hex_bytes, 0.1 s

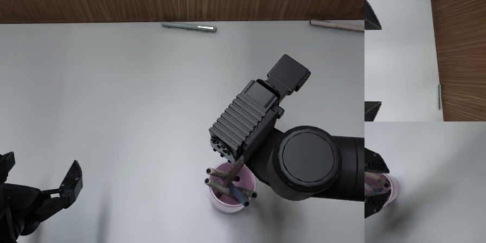R 89 715 220, 8 99 12, 75 2 -66, 33. L -258 668 209, 10 60 80, 99 2 -14, 108. Camera 872, -3 93 37, 100 4 0

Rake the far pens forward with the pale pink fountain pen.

7EE7FD85F800800800B32800800800800800800000
